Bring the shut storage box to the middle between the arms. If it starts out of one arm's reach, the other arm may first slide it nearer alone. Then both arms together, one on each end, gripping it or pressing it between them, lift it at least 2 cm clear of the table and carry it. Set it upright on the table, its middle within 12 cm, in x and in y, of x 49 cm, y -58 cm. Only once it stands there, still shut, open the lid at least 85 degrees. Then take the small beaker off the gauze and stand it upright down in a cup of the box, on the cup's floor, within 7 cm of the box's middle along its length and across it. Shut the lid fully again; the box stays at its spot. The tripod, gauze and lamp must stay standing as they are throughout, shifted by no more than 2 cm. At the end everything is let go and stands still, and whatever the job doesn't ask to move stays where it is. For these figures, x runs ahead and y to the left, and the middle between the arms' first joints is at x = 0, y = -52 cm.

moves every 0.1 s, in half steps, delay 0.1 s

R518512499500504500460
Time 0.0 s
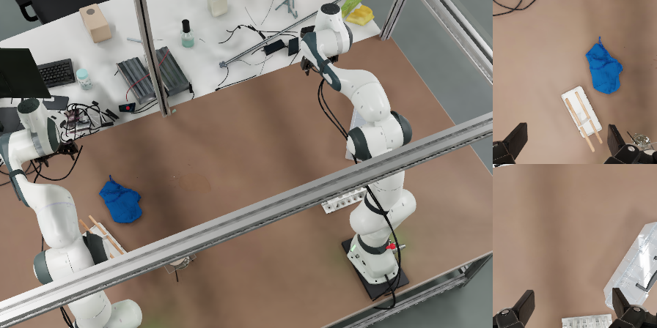C560 R564987636498600501595502531089e603929521 L326976525503600502596497528089e362927414

R537524500500506500460
R568544499500512500460
R586556496500516500460
R601566496498518501466
R603568497500518500476
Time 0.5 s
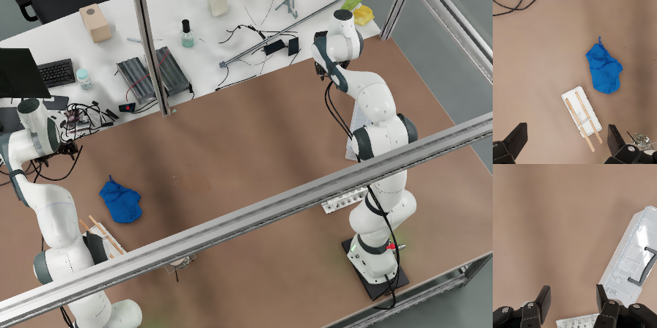C560 R580997635498600500598502521052e607928518 L326976525503600502596497528089e362927414

R603568497500518500486
R601570496500518500500
R603568495498518499500
R601568498498518501500
R598572499500516500500
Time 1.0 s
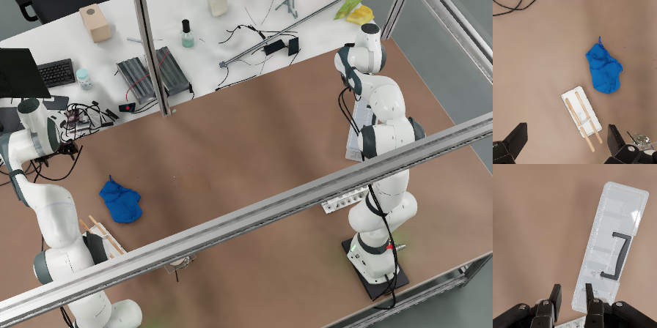C560 R608999635499600498600501503032e612927517 L326976525503600502596497528089e362927414

R596580499500516500500
R585590498500518500500
R578596502498520501500
R555598503498520501500
R537596504498518501500
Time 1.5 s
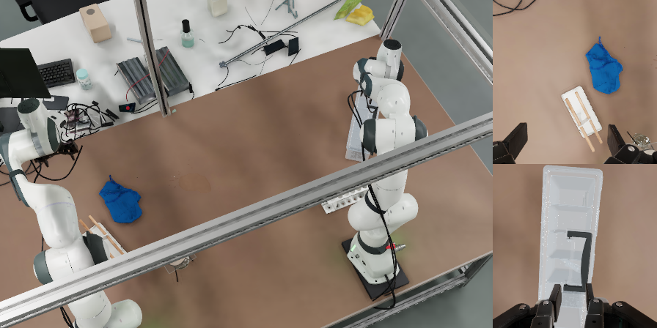C560 R630999634499600497599501487032e615929523 L326976525503600502596497528089e362927414

R513570502500514500500
R506550500502510499500
R498516501
R498504501
hold
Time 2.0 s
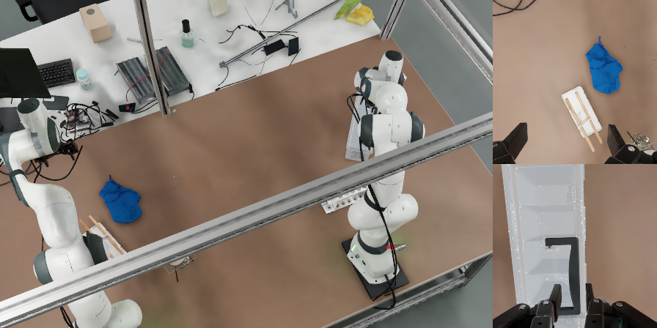C560 R635999634499600497597500476032e614933530 L326976525503600502596497528089e362927414

hold
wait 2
R499518498
R498538494498502501500
R499550496
R498546501
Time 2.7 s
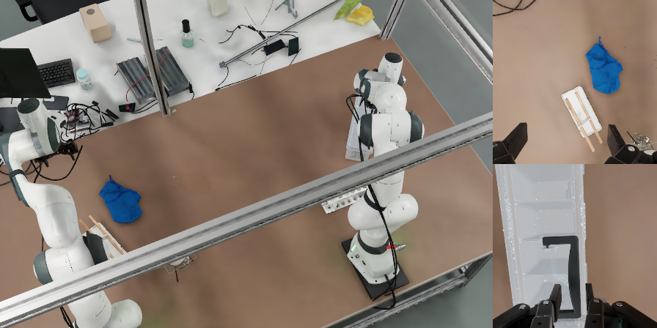C560 R635999633499600496597500475032e614933531 L326976525503600502596497528089e362927414

R498534501
R500530500
R501520502
R499512502
R499504502502500499468
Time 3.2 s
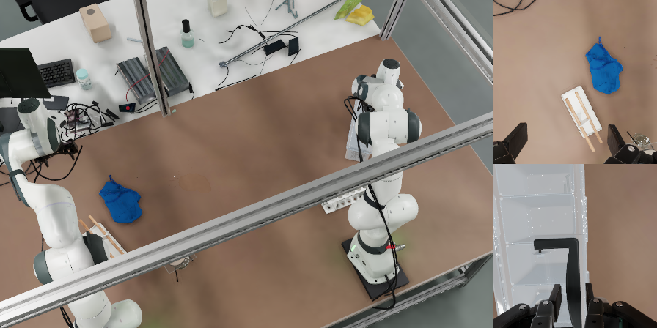C560 R635999633499600496597500475032e613936535 L326976525503600502596497528089e362927414

R501502502502500499468
R500502500500500500471
R500500500500500500481
R498500501500500500484
R498500501500500500484
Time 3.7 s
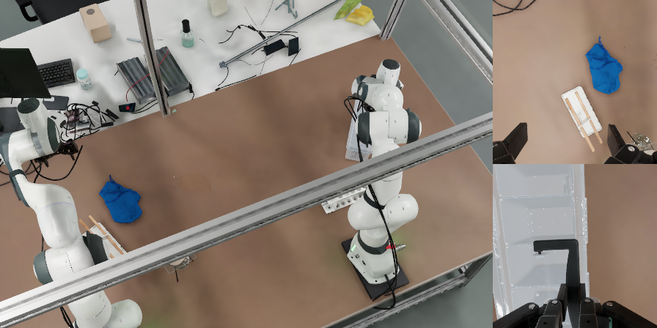C560 R635999633499600497597500475017e613936535 L326976525503600502596497528089e362927414

R498500501500500500484
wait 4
R498498499498506494490 L517506501502502499466
R497494497497510488490 L534510503502504499466
R493492490494514481490 L562518505506508498469
R491490484492516479490 L575520507508510500479
R481492472492520481490 L596530507510514499489
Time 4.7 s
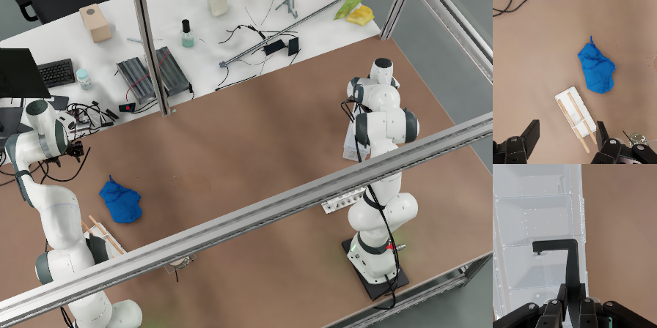C560 R633999632508599494594490468017e611936535 L335978527504600504597495523061e365926411

R473492466494522485490 L610536507510516499500
R467494460497522490490 L619540509510516497500
R465496458497520497490 L620538511510516497500
R463498459500518500490 L620536511512516497500
R464498461500518500490 L620536511512516499500
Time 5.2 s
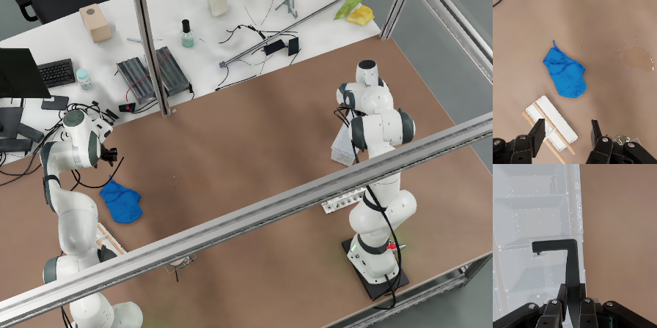C560 R625999624515598487585481451017e607934531 L365987530507599511599492507055e373923403

R459498460500516500490 L619538509512516499500
R459498460500514500490 L620538511510516499500
R459498460500514500490 L620538513510516497500
R457498458500514500490 L620536513512516497500
R455498461500512500490 L619538515512516497500
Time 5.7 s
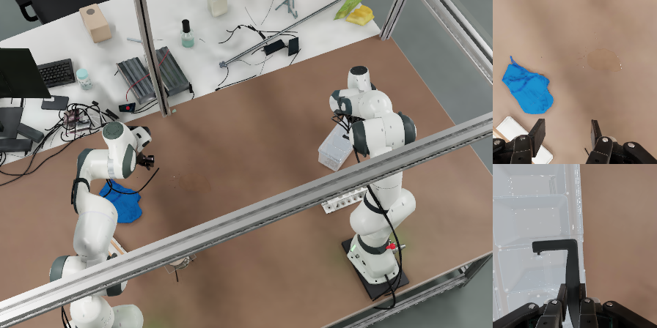C560 R614999615513598485577481439017e606930524 L398997533511597520599491490055e378923401

R455498461500510500490 L618540513510516497500
R455498461500508500490 L621538515510516497500
R455498461500508500490 L619536515512516499500
R453498462500508500490 L619536515512514499500
R454498463500506500490 L619538515510514499500
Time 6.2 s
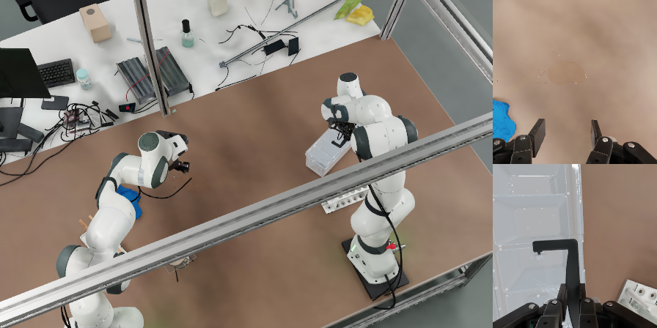C560 R603999606512598484572481433017e606928519 L427999535517595526596490475055e380924406

R454498463501504502490 L620538517510516499500
R453498462501504502490 L620536517510516497500
R453498462500504500490 L621534515510516497500
R451498462500504500490 L622534517512516499500
R452500464 L622536519512516499500
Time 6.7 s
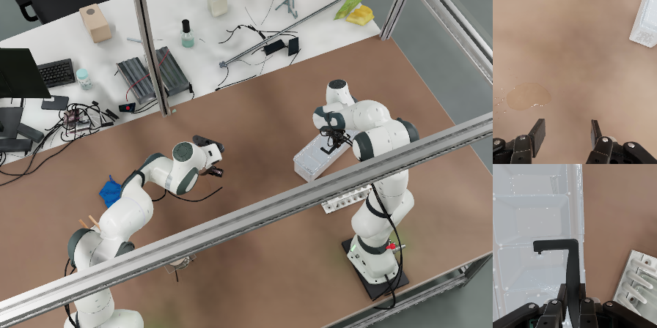C560 R589999596511598484568481430017e606926513 L463999539524592532590492457055e385930420

R454498463 L620536517510516497500
R452498464501502502490 L618536520510516497500
R452498464 L620536519512516499500
R452500464 L618548520512516499500
R452500464 L614556521510516499500
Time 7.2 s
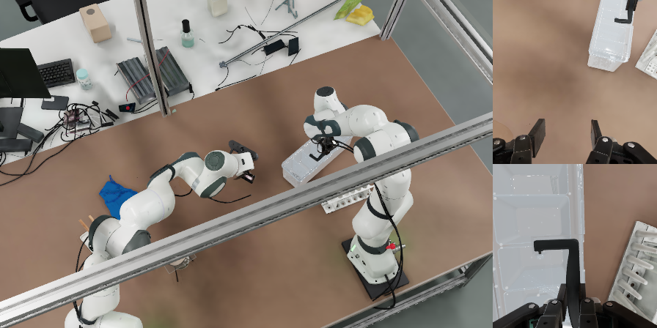C560 R577999588511598484567481429017e606924509 L495999542531588536582495443055e394943436

R453502466506500507490 L593570527512516497500
R455504467512500511490 L581578526512518497500
R464506471515498516490 L552576522510516497500
R471508473515498516490 L535566521508512500500
R480506483512500513490 L517542516508508500500
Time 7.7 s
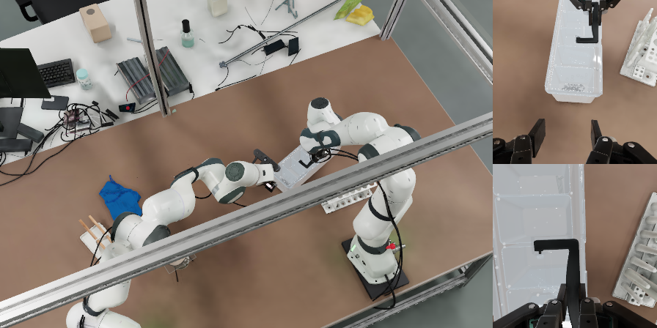C560 R566999580503600492569492428017e608923504 L516999546538584538572498431055e406960447

R486506487509500510490 L513530509506506498500
R491502492504498505490 L504512505
R496500495 L501504504
R499498496
R499498496
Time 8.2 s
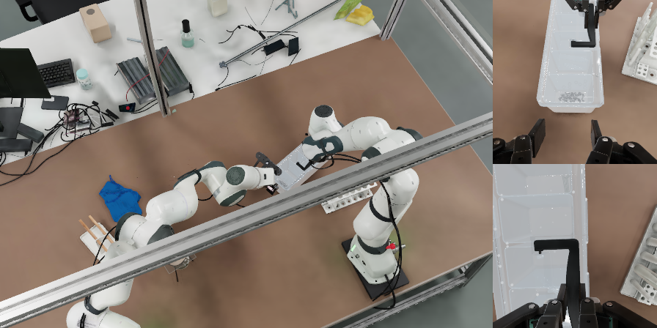C560 R563999578498600498569500428017e610922501 L518999548540583539569500428055e408965449

R499498496
R499498496
hold
hold
hold
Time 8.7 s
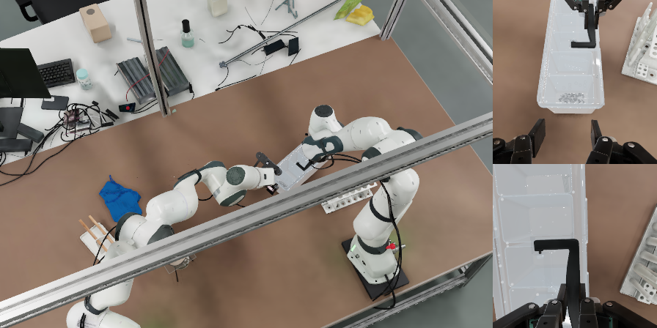C560 R563999578498600498570500428017e611922501 L518999548540583539569500428055e408965449

hold
R500500500500500500514
R500498500500500500510
R500498500500500500510
R502496501
R503480503
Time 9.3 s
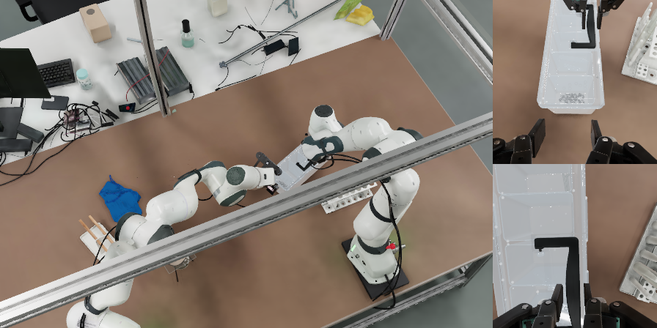C560 R563999578497600497570500429028e612922500 L518999548540583539569500428055e408965449

R503460503
R516434520492502509527
R531424535484502515527
R552448570477500521525
R560476591477498521516
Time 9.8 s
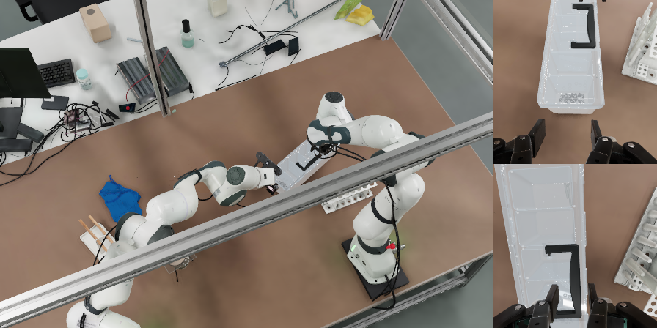C560 R567999583489599490569500428043e616922498 L518999548540583539569500428055e408965449

R566504606478498523506
R564504606480500523500
R562500599479500521500
R562504592478498519500
R556508586480498518500
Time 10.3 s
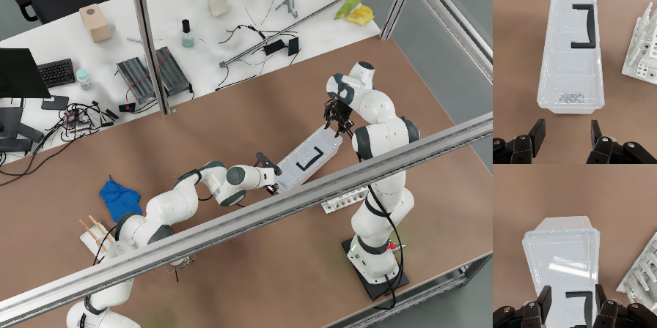C560 R585999607470591472569500428055e607929520 L518999548540583539569500428055e408965449

R553508580484500517500
R538502558489500512500
R528502540490500509500
R509502518
R505504509
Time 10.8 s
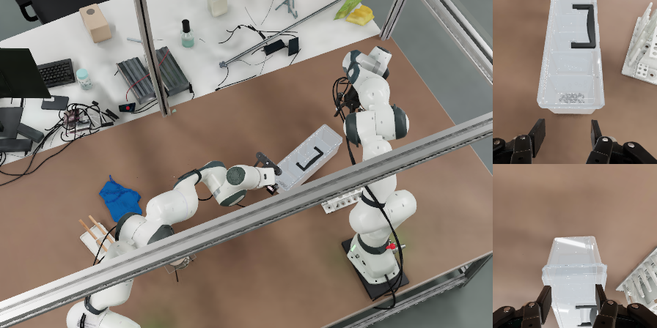C560 R594999621460583462569501428055e604941541 L518999548540583539569500428055e408965449

hold
hold
hold
hold
hold
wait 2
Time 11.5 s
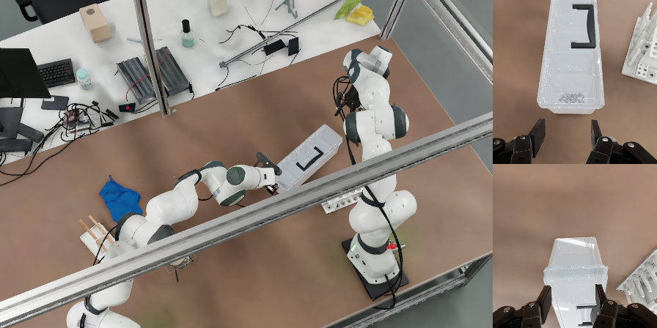C560 R595999622459583461569500428055e605943542 L518999548540583539569500428055e408965449

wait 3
R497516497 L503516503
R494534495 L506534507
R490556493 L509554510
R488564493 L512560513
R487566491 L512562513
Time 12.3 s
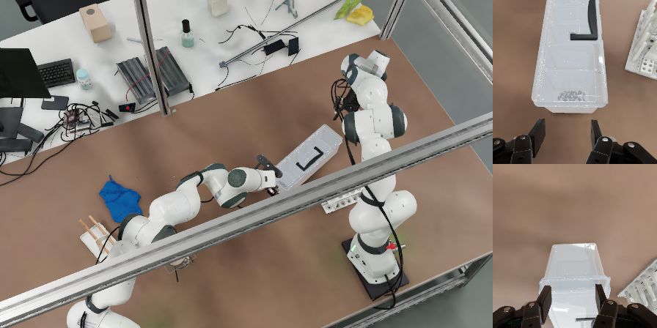C560 R594999621460583461569500428055e604945544 L519999549540583539569500428055e410971451

R487564491 L513560515
R485552490 L515548516
R482540487 L518538520
R481520485 L518518520
R483510484 L518508518
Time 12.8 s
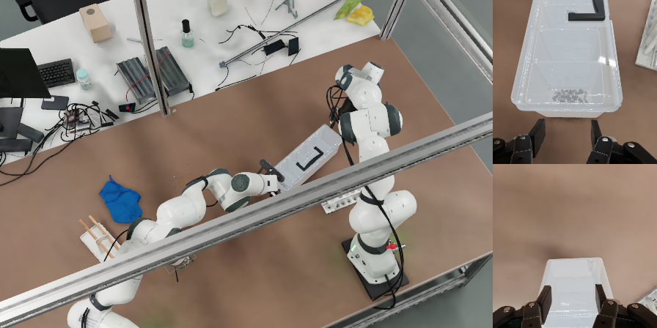C560 R590999618460583461569500428055e601948547 L522999553540583539569500428055e415983453

R486500489 L512498513
R489496491 L509500508
R488496489 L508500506
R486498487 L510498507
R485498484 L513494509
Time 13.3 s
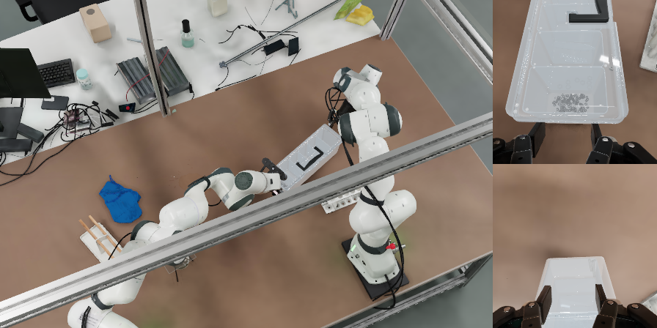C560 R589999617460583462569500427055e601947546 L524999555539583539570501428055e417988453

R482498480 L515494510
R479488479 L515484510
R479480477 L515476508
R500500500500500500500 L500500500500500500500
R500500500 L500500500
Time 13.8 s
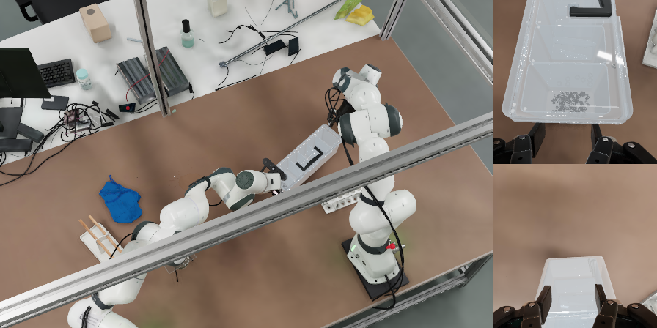C560 R589999617460584463569500427055e600946545 L524999555538585538570501429055e417989453

R493502498 L497508497
R494494500
R495496497
R497498497
R497498497
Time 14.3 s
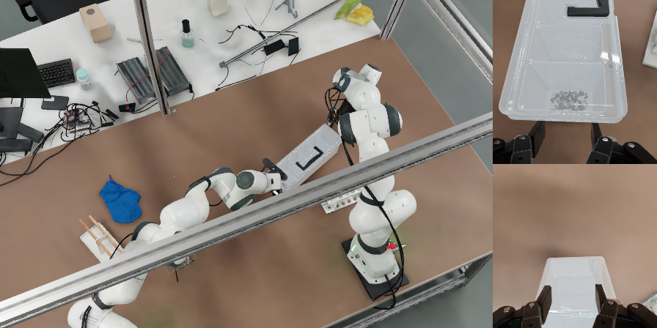C560 R589999617460584463569500427055e600947545 L523999555537585538570501429055e417989453

R497498497
R497498497
hold
hold
hold
hold
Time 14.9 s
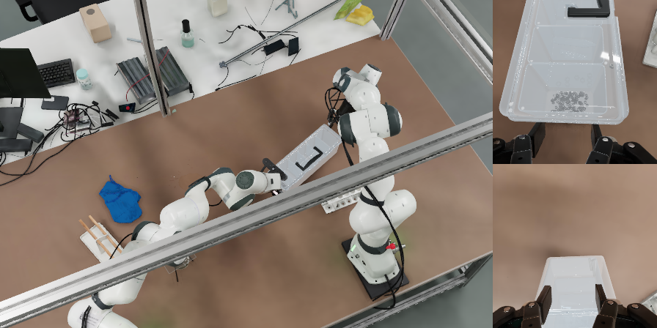C560 R589999617460584463568500427055e600947545 L523999555537585538570501429055e417989453

R497500497 L502488499501500496500
R494500495497498503500 L501476498504502493500
R494500493 L502478501505500494500
R492500494 L506488507
R490500495 L511496509
R489500491 L514496511
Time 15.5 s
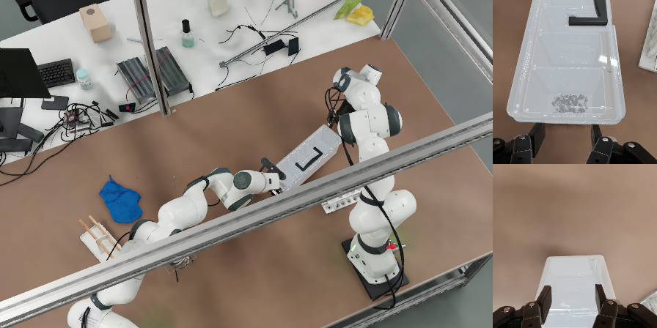C560 R588999617459583462569500427055e600947545 L523999554539583539570500428055e416986453

R486496487 L512494511
R485494486 L512490511
R483484484 L512480511
R485474484 L512470511
R485462484 L512454511
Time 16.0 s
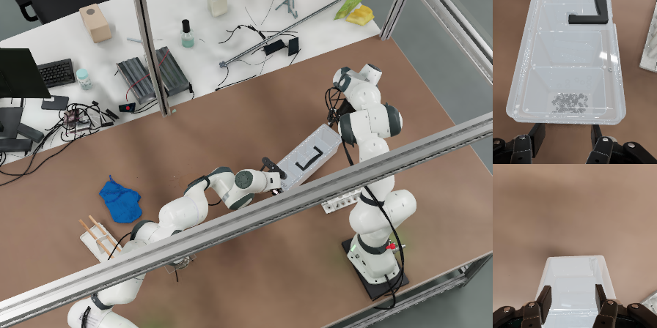C560 R588999617460584463569501427055e600946545 L523999554538584538570500429055e417987453

R484456482 L512442511
R482460480494498502500 L511444509
R482466480 L511452509
R484482480494498502500 L511470509
R484494480494498502500 L511480509
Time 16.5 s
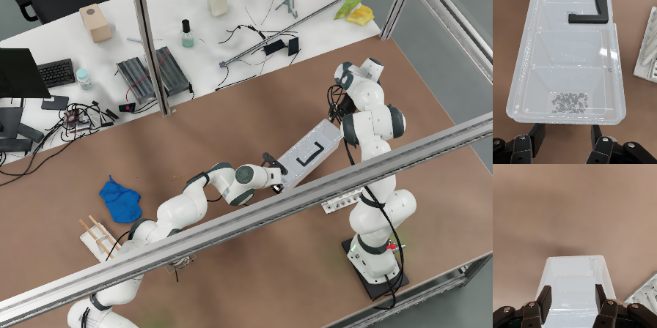C560 R589999617460584464569501427055e602942541 L524999555538584538570500429055e416982452

R484500482494498502500 L512486511
R483498484495498504500 L512484511503502495500
R483496484495498504500 L512482513503502495500
R483496484495498504500 L512482513505500494500
R483498484 L514484511505500496500
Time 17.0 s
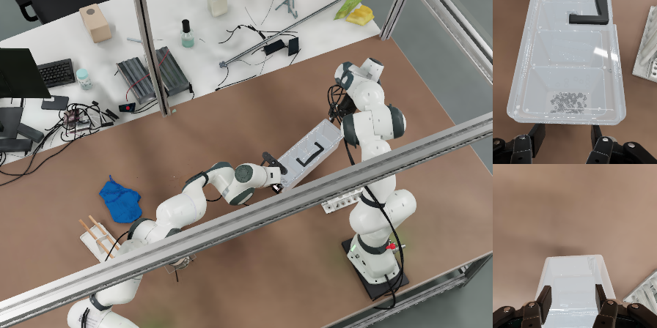C560 R589999617460584464569501427055e602942541 L523999554538585537570500428055e415982453

R483498484 L514484511505500496500
R483498484 L512484513505500496500
R483496484 L512482513505500496500
R483496484 L512482513505500496500
R483498484 L512484513505500496500
R483498484 L512484513505500494500
R483496484 L512484513505500494500
R474486481 L503472510505502494500
R466474477495500504500 L492460509507502496500
R446472464495502504500 L466458499505504496500
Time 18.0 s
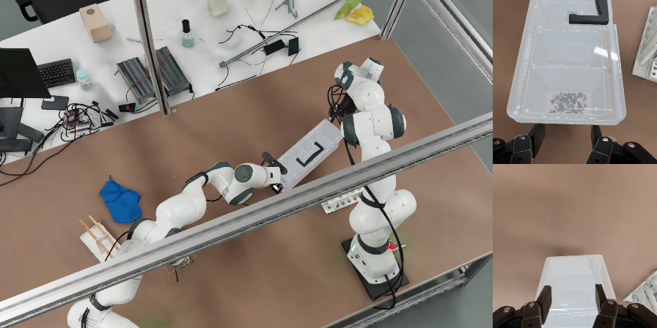C560 R588999617460584464568501427055e602941540 L522999554539585537570500428055e414980453

R432478453494504502500 L452464491505506494500
R416492447496504501500 L435478486505506494500
R408494450 L430482487505506494500
R405496444497504503500 L426482482505506494500
R402496441495506504500 L422480481505506494500
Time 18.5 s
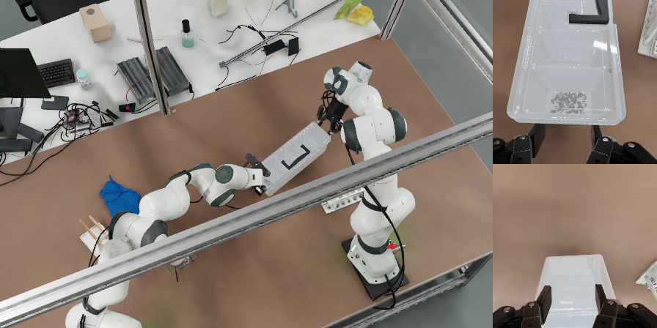C560 R572999609459584465565501424055e600936532 L504999550540585535567500425055e401965452

R397496438497506503500 L415480481505506494500
R397496440497506503500 L415482481505506494500
R400496442497506503500 L418480482504508493500
R400496442497506503500 L420482482504508493500
R398496444498504501500 L418482482503506495500
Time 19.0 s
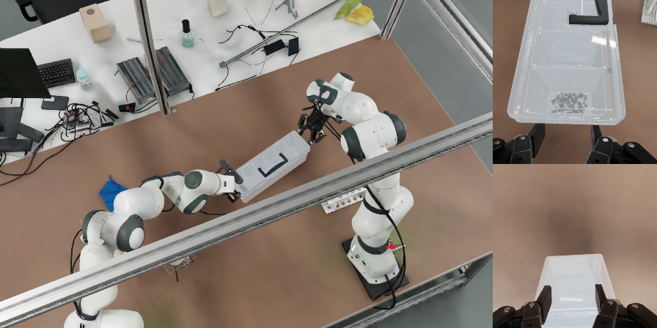C560 R550999597456583467560500420055e598931523 L478999542542584533562500421055e382952448

R396496445499506502500 L420482482503506495500
R398496444497506503500 L422480483503506495500
R400496444499506502500 L423480485504508493500
R399494448499504502500 L425482484502506493500
R401492448499506502500 L427480484503506495500
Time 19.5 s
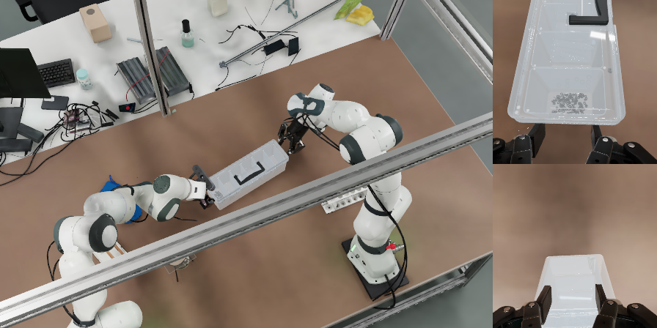C560 R528999585454584470555500417055e595930518 L452999535545584531556500417055e362947442

R404494449499506502500 L430482483503506495500
R404494449499504502500 L428482483503506495500
R399500448499506502500 L427490484503506495500
R400508450499506502500 L427498486503506495500
R415530460 L447518490503506495500
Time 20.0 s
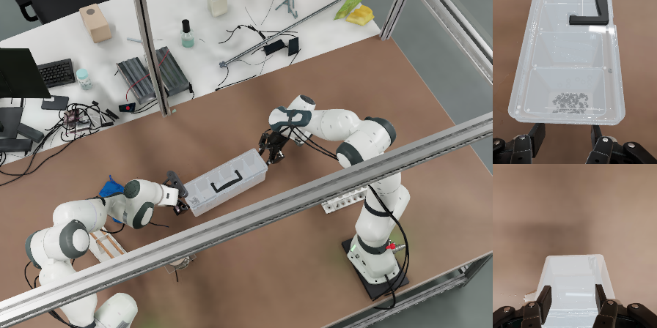C560 R509999575452583472551500414055e591929514 L430999529546584528552500415055e344945434

R433542470499502502500 L467532495503504495500
R459542487 L497532505503502495500
R471532494 L511526509
R479518498 L518514511
R480512497 L518510511
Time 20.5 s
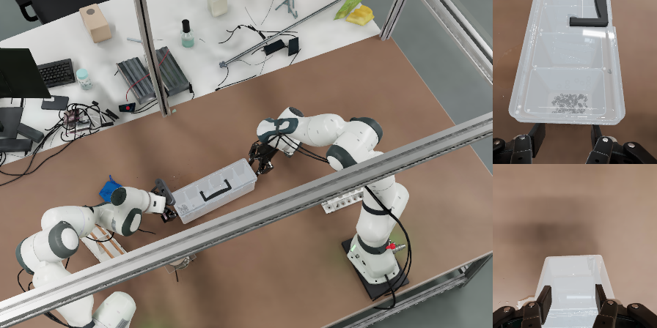C560 R498999569452583473549500413055e582934517 L418999525548584527549500413055e335950434

R486506502 L513504509
R493504504 L506502505
R503502512 L493498498
R516500518 L481498491
R514498519 L485500490
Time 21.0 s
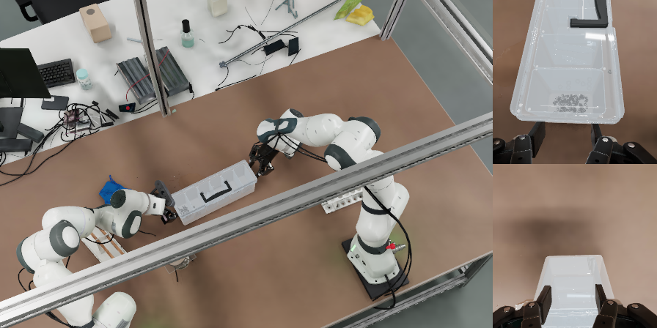C560 R498999569451583472549500413055e581935518 L418999526548583528550500413055e335952435

R505498511 L494502495
R498500507 L506500500
R498502509 L504502501
R501502510
R501502510
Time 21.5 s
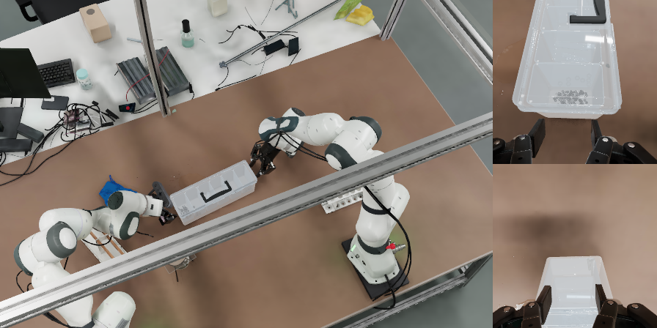C560 R500999570451582472549500413055e582935519 L416999524549583528549500413055e333952433

R500502506
R499502504
hold
hold
hold
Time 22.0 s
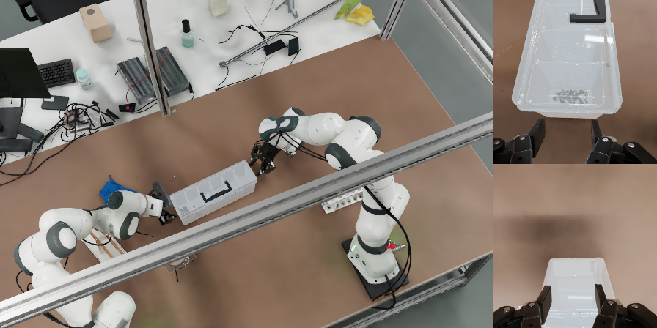C560 R500999571451583473549500413055e582935519 L416999524549583528549500413055e333952433

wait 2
R508480506500500500478 L498498501500500500472
R516458512500500500478 L498494501500500500472
R522434510507484502480 L496490499500500500475
R523428506515468502491 L493486498500500500485
R510438497528446504500 L491484496500500500495
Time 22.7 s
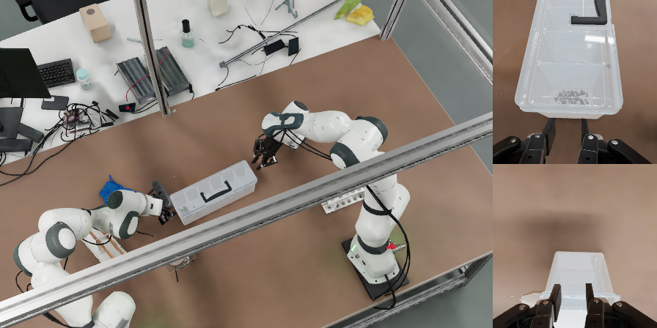C560 R503999573452583473556505417032e586932516 L416999525549583528549500413029e332952433

R498448492535428506500 L491482496
R487460483537422506500 L491482496
R484466480537422506500 L491482496
R477474471540422507500 L493484498
R473480466540422507500 L493484498
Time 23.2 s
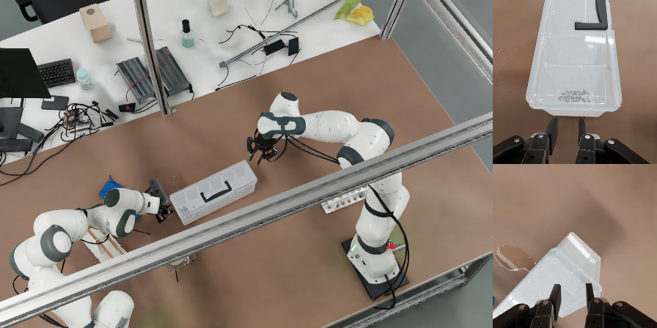C560 R500999570466590474593529478033e590929511 L414999525549583528550500413026e330951429

R468488463540424507500 L493482498
R470492461538424508500 L491482498
R464492456531420506500 L491482498
R459490452526418503500 L494484500
R451492452520416498500 L494482502
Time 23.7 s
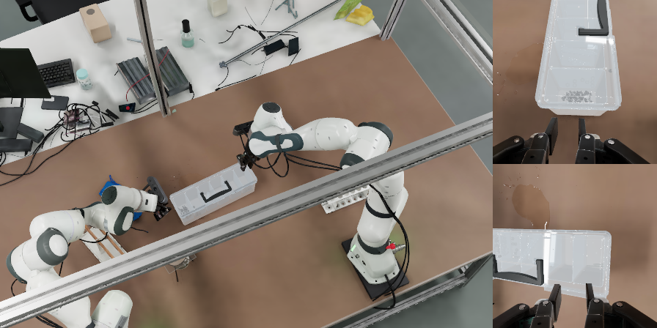C560 R491999559476596484577529557033e590928507 L412999525549583528550500413026e328950426

R449498454520416496500 L494482502
R448504459519414494500 L492482502
R447508461518416497500 L494484502
R445516462517416495500 L494484502
R442522465520416496500 L496484501
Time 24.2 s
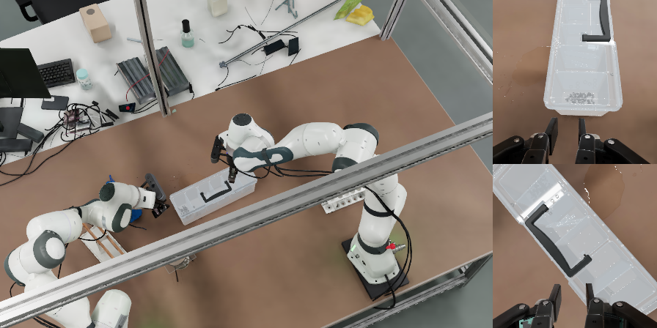C560 R477999547490599488509513599033e581932507 L411999526549583528550500413026e327949424

R445524468518428497500 L496484501
R452522472513438496500 L494488502
R469516486510456497500 L498490501
R478510490506472498500 L498494499
R493502498504486499500 L499496498
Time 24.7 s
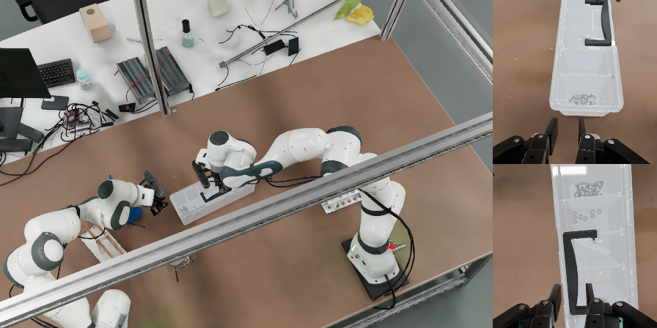C560 R465999540497600497454501589033e571938509 L410999527549583528550500413026e326948422

hold
hold
hold
hold
R499516496
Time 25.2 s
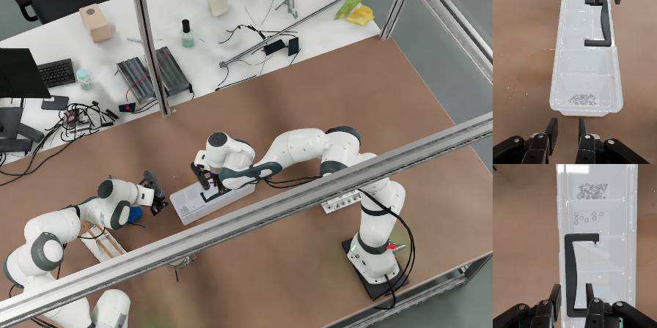C560 R464999540497600498451500587033e571938509 L410999527549583528550500413026e326948422

R497532490500502500500
R495540491
R496534495
R500526500
R500526500
